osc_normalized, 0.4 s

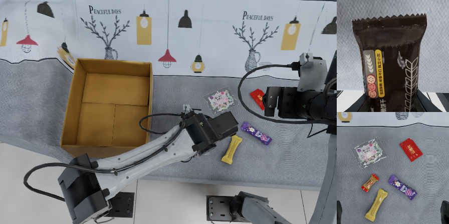R 275 -276 306, 49 0 -87, 0 -100 0, 98. L 192 -47 127, 15 5 -99, -1 -100 -5, 37. Camera 52 8 806, 34 1 -94, 4 -100 0

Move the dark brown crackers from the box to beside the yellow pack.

[0.000, 0.000, 0.000, 0.000, 0.000, 0.000, -1.00, -0.061, -0.203, -0.207, 0.018, 0.023, -0.020, 0.33]
